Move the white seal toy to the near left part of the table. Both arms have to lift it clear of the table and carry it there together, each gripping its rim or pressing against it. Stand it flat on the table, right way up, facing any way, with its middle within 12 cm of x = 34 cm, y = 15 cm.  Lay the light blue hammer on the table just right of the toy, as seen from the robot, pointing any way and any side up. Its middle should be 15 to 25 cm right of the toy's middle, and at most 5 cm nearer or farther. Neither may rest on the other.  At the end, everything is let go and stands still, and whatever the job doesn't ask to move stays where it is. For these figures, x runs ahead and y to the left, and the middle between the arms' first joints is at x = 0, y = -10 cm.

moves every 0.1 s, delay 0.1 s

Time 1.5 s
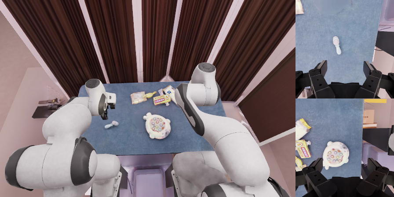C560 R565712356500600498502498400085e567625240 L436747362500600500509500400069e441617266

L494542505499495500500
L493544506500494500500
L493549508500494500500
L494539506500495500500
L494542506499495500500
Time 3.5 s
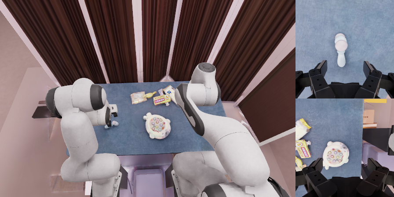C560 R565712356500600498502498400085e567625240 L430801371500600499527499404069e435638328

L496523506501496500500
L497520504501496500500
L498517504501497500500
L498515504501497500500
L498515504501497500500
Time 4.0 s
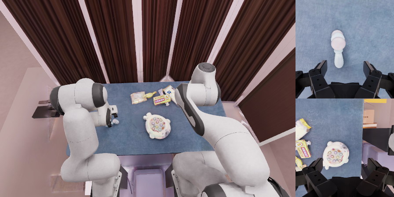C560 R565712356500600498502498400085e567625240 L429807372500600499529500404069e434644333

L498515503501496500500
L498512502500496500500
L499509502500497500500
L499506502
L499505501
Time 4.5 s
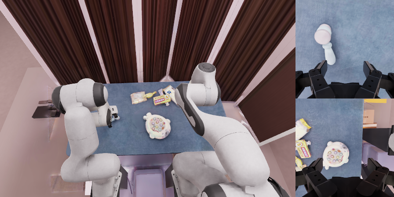C560 R565712356500600498502498400085e567625240 L428810373500600499530499405069e434646336

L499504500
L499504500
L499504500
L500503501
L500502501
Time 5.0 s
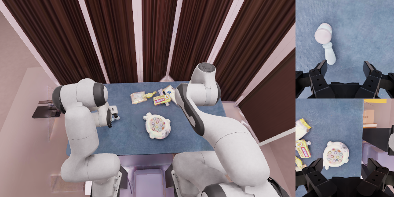C560 R565712356500600498502498400085e567625240 L428810373500600499531499405069e434647336

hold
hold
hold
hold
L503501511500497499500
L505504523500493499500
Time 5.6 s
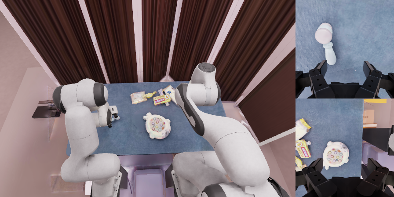C560 R565712356500600498502498400085e567625240 L428811374500600500532500405069e434648337

L507507532500491499500
L509510535499490500500
L508524528498492500500
L508537519497495500500
L505534509497497500500
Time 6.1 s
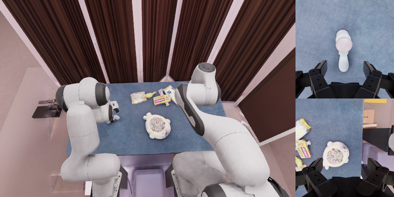C560 R565712356500600498502498400085e567625240 L429813385500600503542502409069e434652340

L503537503497499500500
L502535502
L502529503
L502523503
L501515503
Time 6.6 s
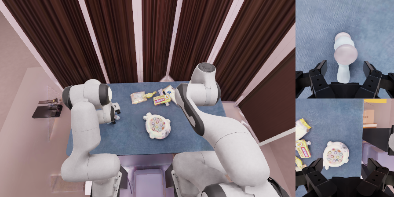C560 R565712356500600498502498400085e567625240 L430826385501600500544500410069e434662346

L501507503
L501502504500500501460
L501500503500500501460
L501499503500500501460
L501499501500500501460
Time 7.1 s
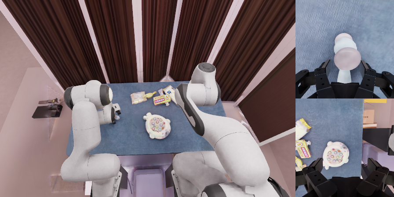C560 R565712356500600498502498400085e567625240 L430829386501600500544500410050e434665347

L501500500500500501460
L501500500500501501464
L500500500500501501473
L499500500500500500476
L499500499499500500476
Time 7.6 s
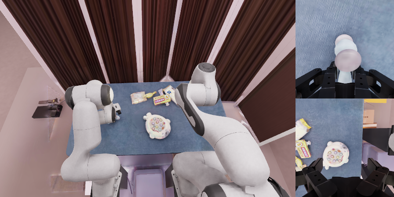C560 R565712356500600498502498400085e567625240 L430828386500600500544500410024e435664347

L499500499500500500476
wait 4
L499477499
L499455499
L499433499
L501417495
L502431492
L503452488
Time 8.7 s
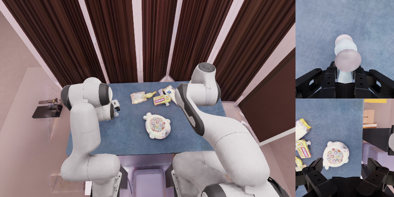C560 R565712356500600498502498400085e567625240 L429815390499600502544502410024e436656342

L503474485
L503489485497500500490
L502495487497500500490
L502495492
L502494497
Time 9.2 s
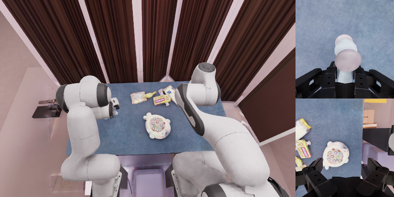C560 R565712356500600498502498400085e567625240 L430807387500600500544501410024e437647336

L501494501
L500496502
L499498501
hold
hold
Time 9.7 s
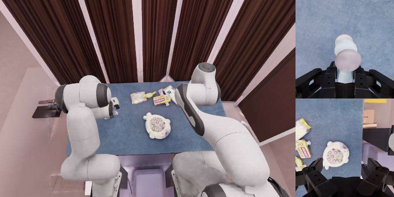C560 R565712356500600498502498400085e567625240 L430805386500600500544500410024e437645335

hold
hold
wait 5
L514502495500494500490
L527503488500488500490
L537503484500485500490
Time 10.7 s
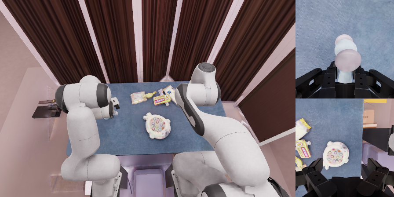C560 R565712356500600498502498400085e567625240 L431806385500600500547500412024e438645335

L544503481501484500490
L545501481502482500490
L541500482502482500490
L540499481502482501490
L540499482502481501490
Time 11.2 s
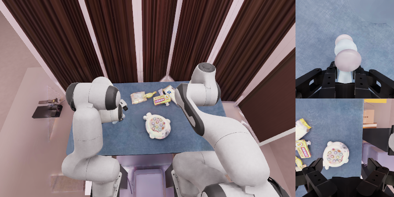C560 R565712356500600498502498400085e567625240 L447808378501600498565498424024e449645335

L539498483503482501490
L540498483503482501490
L541498482503482500490
L539498483503482500490
L540500482503482500490
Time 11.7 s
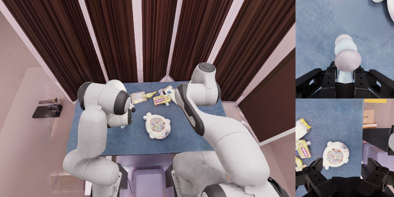C560 R565712356500600498502498400085e567625240 L463808371500600498581498441024e460645332

L540502482503481501490
L535503485503484501490
L532513487502485501490
L529523489502486501490
L519523495502490501490
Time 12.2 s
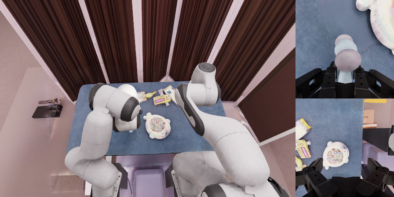C560 R565712356500600498502498400085e567625240 L478809364500600498591499460024e470646329

L513531501503494500490
L508534505503496500490
L506535507503497500490
L505533507502497499490
L505525508502497499490
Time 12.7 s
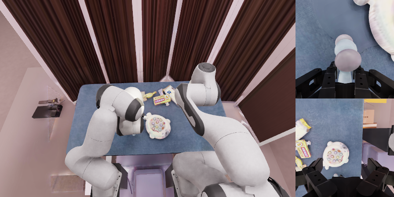C560 R565712356500600498502498400085e567625240 L481818361499600498594500465024e474653332

L505521508502498499490
L505518509502498499490
L506517508502499499490
L506516508502499498490
L505514507503499498490
